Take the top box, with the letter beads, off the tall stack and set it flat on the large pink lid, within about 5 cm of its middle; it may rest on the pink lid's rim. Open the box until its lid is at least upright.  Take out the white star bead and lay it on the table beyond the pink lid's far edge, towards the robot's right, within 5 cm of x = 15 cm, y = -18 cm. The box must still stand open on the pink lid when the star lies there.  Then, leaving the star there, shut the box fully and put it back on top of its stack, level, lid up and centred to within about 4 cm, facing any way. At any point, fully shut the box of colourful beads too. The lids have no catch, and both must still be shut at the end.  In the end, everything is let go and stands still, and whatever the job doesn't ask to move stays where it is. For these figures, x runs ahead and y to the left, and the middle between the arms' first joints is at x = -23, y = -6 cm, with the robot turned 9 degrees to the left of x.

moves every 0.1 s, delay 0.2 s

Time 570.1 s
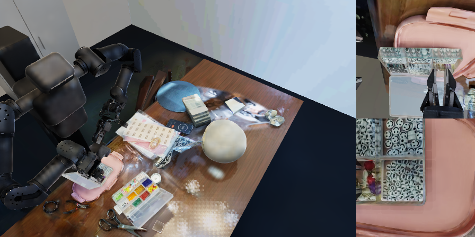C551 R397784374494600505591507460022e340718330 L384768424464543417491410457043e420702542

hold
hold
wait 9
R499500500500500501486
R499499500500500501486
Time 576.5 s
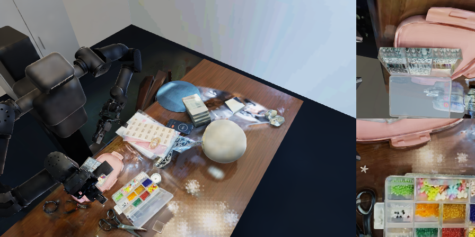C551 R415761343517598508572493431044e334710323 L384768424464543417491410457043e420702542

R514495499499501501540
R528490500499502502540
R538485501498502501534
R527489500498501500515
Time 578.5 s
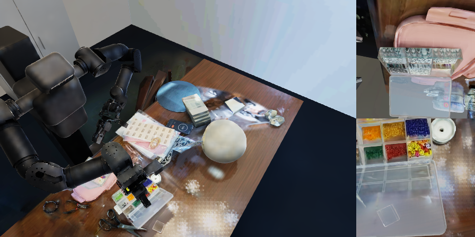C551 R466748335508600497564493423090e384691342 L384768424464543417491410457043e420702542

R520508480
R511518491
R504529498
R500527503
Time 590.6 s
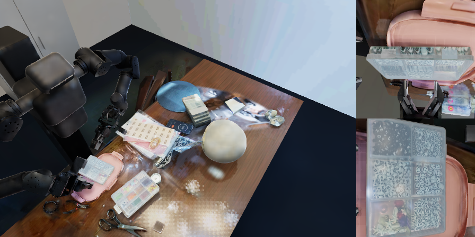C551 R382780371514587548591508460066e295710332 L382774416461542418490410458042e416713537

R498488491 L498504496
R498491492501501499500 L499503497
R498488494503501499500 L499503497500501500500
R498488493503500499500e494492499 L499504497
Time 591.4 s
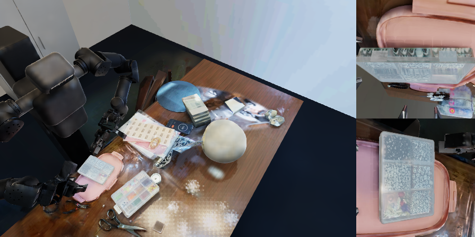C551 R382768364518581556591507460066e290700329 L382777413460542419489410459042e414718533

R499496498501500500500 L499501498
R499495498 L498501499
R499495497501500499500 L499502499
R499496498
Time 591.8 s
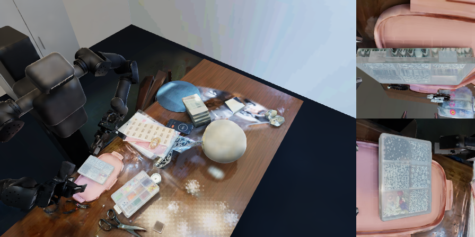C551 R381766363519580557591508459066e289698329 L381777412460543419488410458042e414719533

hold
hold
hold
hold
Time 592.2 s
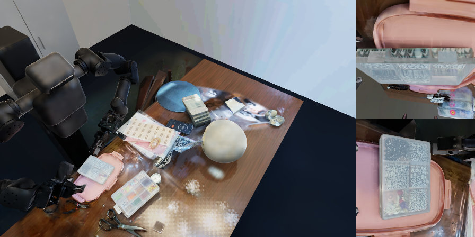C551 R381765362519580557591507459066e289697328 L381778412459543419488410458042e414720532

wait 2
L496503492500501501500
L493505484
L494505483
L495505487
L495505489
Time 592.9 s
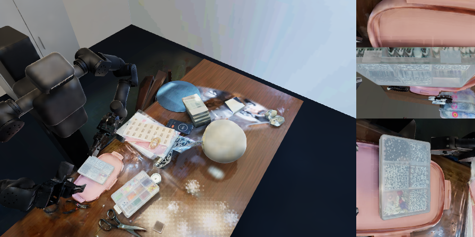C551 R381765363519580557591507459066e288697328 L379780407458543420489410458042e412723529

L494504489
L496499494498501501500
L499494498497501501500
L502491500495499502500
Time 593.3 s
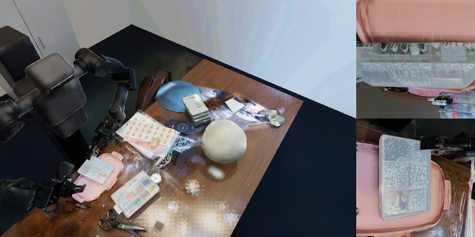C551 R381765363519580557591507459066e288697328 L377781404457542420489409459042e411726526

L502487499493499504500
L502488500492499504500
L503489500492499504500
L503495502495499503460
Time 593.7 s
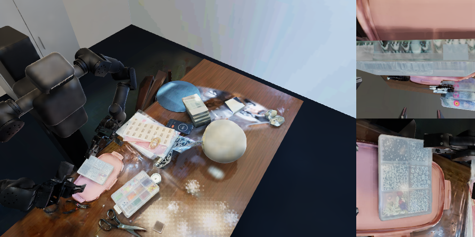C551 R381765363519580557591507459066e288697328 L377776403456532416493405468042e411726526

L503500503497499501460
L502501503499500500471
L501500501500500500477
L501496501500500500477
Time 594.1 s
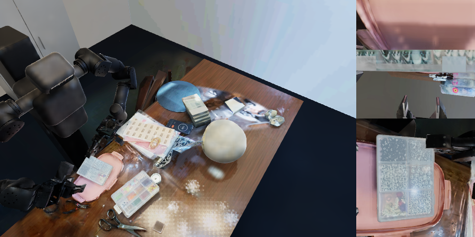C551 R381765363519580557591507459066e288697328 L378775404456526414496404473023e411725527

L501492501500500500477
L501483500
L501476499
L502483499
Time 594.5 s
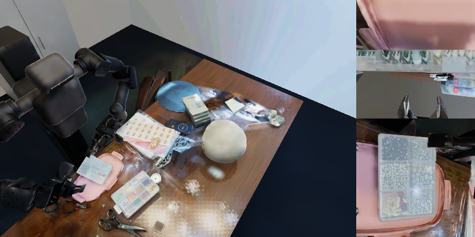C551 R381765363519580557591507459066e288697328 L377772404456527414496404472023e412724528

L501493499
L501498500
L501498500
L501497499
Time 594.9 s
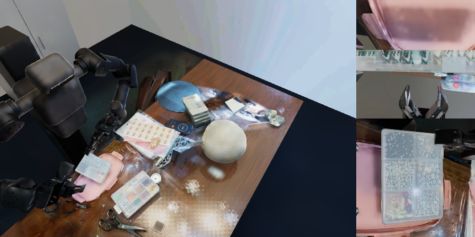C551 R381765363519580557591507459066e288697328 L378769404456527414495404473023e412723529

L501497499
L501498499
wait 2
L514493498499494500490
L528486496498488499490
L528485497498488499490
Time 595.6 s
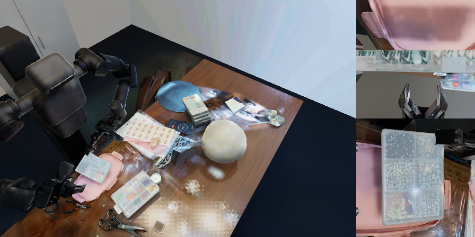C551 R381765363519580557591507459066e288697328 L380767403459526412497404473023e412722530

L527485497497489499490
L530484496497488499490
L528486497498489499490
L527485497498489499490
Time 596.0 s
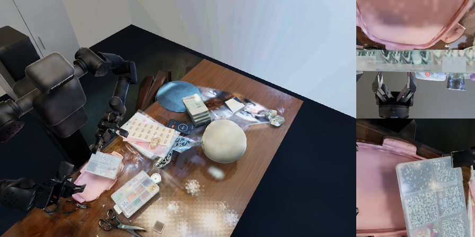C551 R381765363519580557591507459066e288697328 L393761402477523405499403477023e411719534

L530484496497487498490
L528485496497488498490
L528486498498489499490
L531485498497488499490
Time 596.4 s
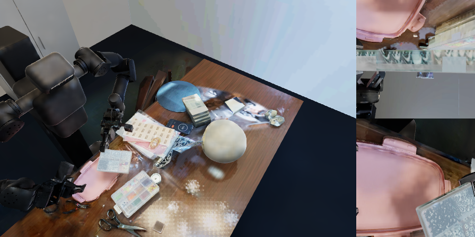C551 R381765363519580557591507459066e288697328 L405755400494520402501402480023e409718536

L529486498498488499490e486503502
L528487500498488499490e485503502
L532487503497487499490
L531488504498488499490
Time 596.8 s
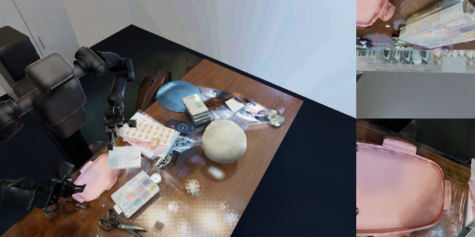C551 R381765363519580557591507459066e288697328 L418749400511517402503401483023e406718537

L530488505498489499490
L532489507498488499490
L533490508499488499490
L532491510499488499490
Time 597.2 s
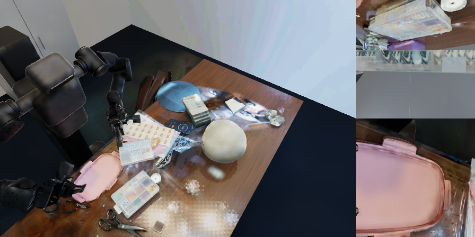C551 R381765363519580557591507459066e288697328 L432744403529514405504401487023e402718537

L533491512499488499490
L533492513499488500490
L520495508499493500490e490503499
L519496509499493499490e489503499
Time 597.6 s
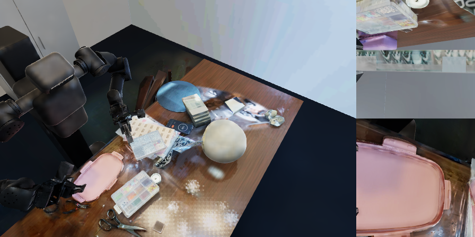C551 R381765363519580557591507459066e288697328 L445741407545512412505401489023e399719537

L528495513500490499490
L534494515500488499490
L521495509499493499490
L521495510499492500490
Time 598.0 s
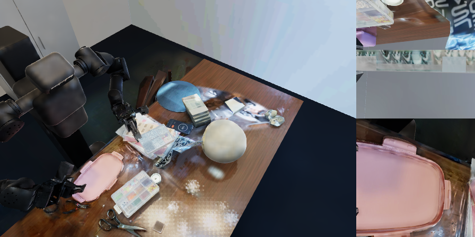C551 R381765363519580557591507459066e288697328 L455739412556511418506401490023e396720537

L528495515499489500490
L532494517499488499490
L532494518500488499490
L533495519500487499490e488512489
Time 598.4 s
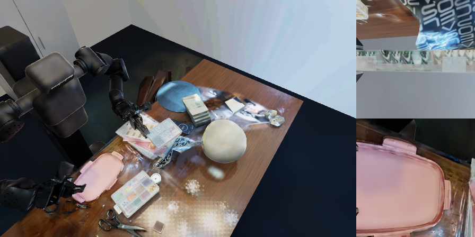C551 R381765363519580557591507459066e288697328 L465737418567510426507400493023e394722535

L530495518499487499490e487513487
L530496520499487499490
L530496522500487499490
L527496520500488499490
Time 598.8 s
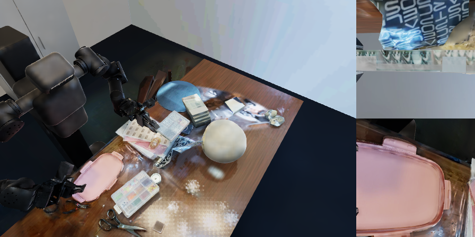C551 R381765363519580557591507459066e288697328 L478736426579509440508400495023e391726531

L526497521500487500490
L527498524500486500490
L524498521500488499490
L524498521500488499490e495513481
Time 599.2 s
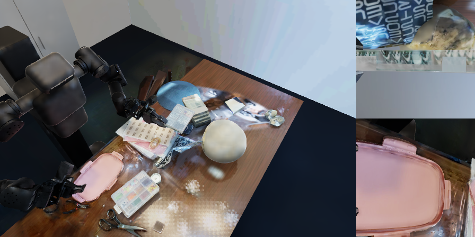C551 R381765363519580557591507459066e288697328 L489735436589510456509400496023e389730526

L527499523500486500490e495515477
L523499520500487500490
L523498520500487499490
L526500522500485499490
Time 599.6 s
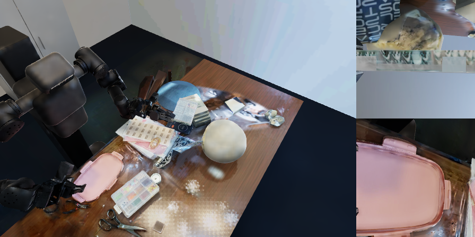C551 R381765363519580557591507459066e288697328 L498735445596510473509400497023e389734518

L519500516500489499490
L519500515499488500490
L524502521500483500490
L526501520500481499490
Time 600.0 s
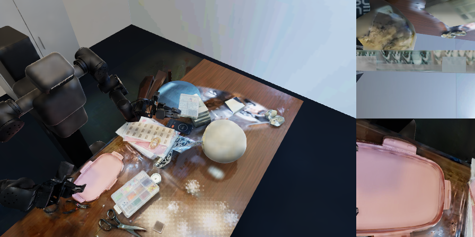C551 R381765363519580557591507459066e288697328 L506736453599509491509400499023e391739509

L525502518499482499490
L523504516499482500490e529505468
L523504517500481500490e535502469
L523502512501483499490
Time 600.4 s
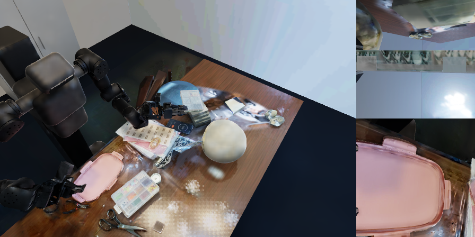C551 R381765363519580557591507459066e288697328 L516738463598510520510400502023e398743495

L523504512500482499490
L524510509500483500490
L524511504500487499490e532491466
L518509501500491499490e527490479
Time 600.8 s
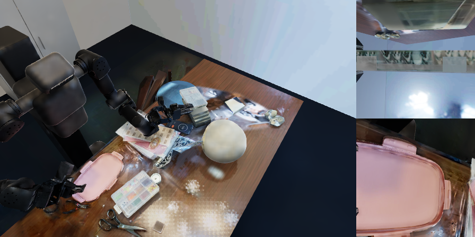C551 R381765363519580557591507459066e288697328 L524741469589509544508400503023e410742482

L515505497501495499490
L513507496500496499490
L510508497500496500490
L508506498500497500490
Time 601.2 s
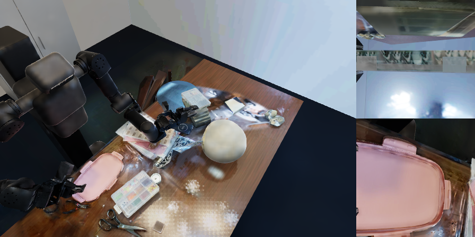C551 R381765363519580557591507459066e288697328 L531745470585508553507400504023e418739472

L507504498501497499490
L506504498
L506504497500498500490e511494495
L506504498e512494496
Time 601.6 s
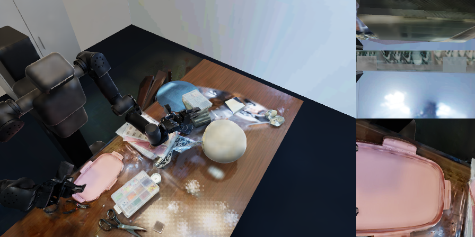C551 R381765363519580557591507459066e288697328 L533748469582507556506400504023e421737467

L507499497501499499490
L504499498
L502499498
L501499498
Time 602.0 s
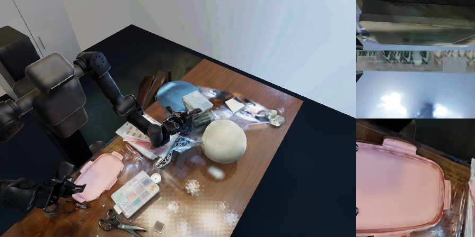C551 R381765363519580557591507459066e288697328 L535750469581507559506400505023e424735465

L501499498
L501499498
L501499498
hold
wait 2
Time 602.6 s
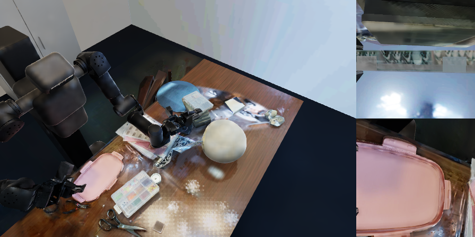C551 R381765363519580557591507459066e288697328 L535750469581507558506400504023e424735464

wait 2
L500503500
L500506501
L500509501
L500506501
L500505501
L500505501
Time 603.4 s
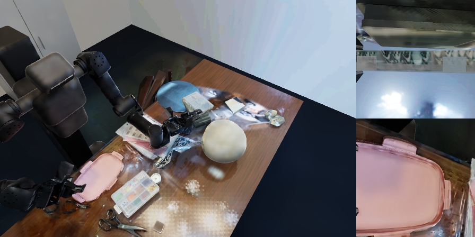C551 R381765363519580557591507459066e288697328 L535752469581507558506400504023e424735464

L500506500e504499503
L499506500e505498504
hold
hold
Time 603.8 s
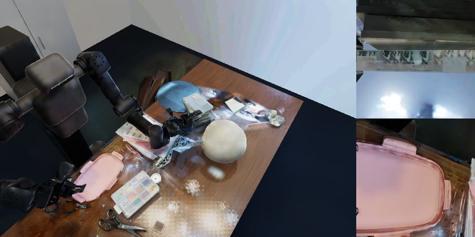C551 R381765363519580557591507459066e288697328 L535753469581507558506400504023e424735464

hold
hold
L500501501500499500521
L500501501500499500521
L500500500500500500518
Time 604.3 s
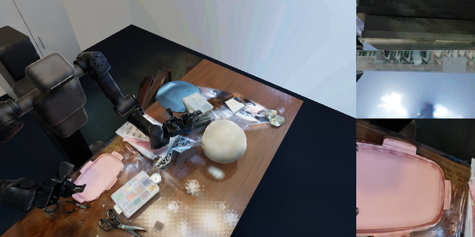C551 R381765363519580557591507459066e288697328 L535754469581507558505400504025e425735465

L500500499500500500505
hold
hold
hold
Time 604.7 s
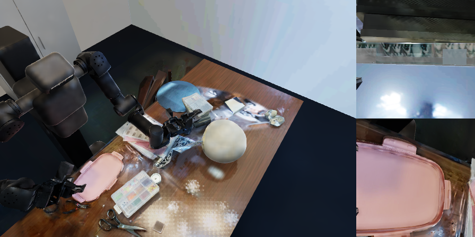C551 R381765363519580557591507459066e288697328 L535754469581507559505400504043e425735464

L497502498
L493503496
L486502491
L481500486
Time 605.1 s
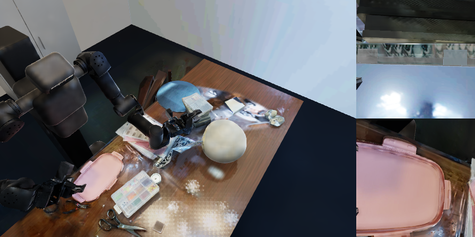C551 R381765363519580557591507459066e288697328 L534754468581507559505400504043e424735464

L480498484
L482496486
L487496489
L485491488
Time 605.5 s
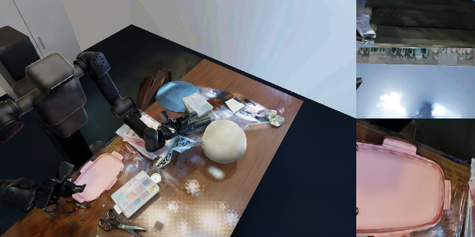C551 R381765363519580557591507459066e288697328 L527753463580507559505400504043e420736463

L480484486
L488488489
L497496495
hold
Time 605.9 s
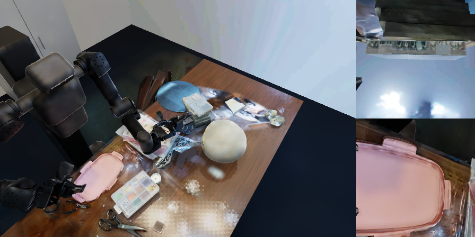C551 R381765363519580557591507459066e288697328 L521748458581507559506400504043e419737463

hold
hold
hold
hold
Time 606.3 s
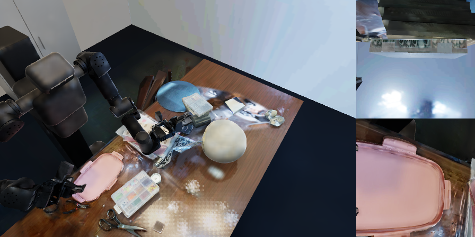C551 R381765363519580557591507459066e288697328 L521748458581507559505400504043e419737463

hold
hold
hold
hold
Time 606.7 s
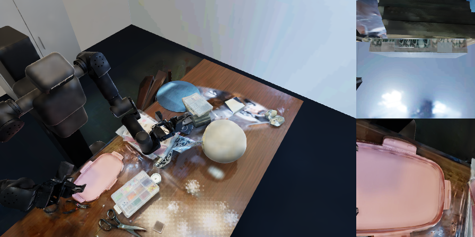C551 R381765363519580557591507459066e288697328 L521748459581507559505400504043e419737463

hold
hold
hold
hold
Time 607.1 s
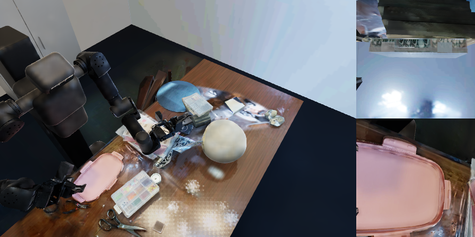C551 R381765363519580557591507459066e288697328 L521748459581507559505400504043e419737463

done
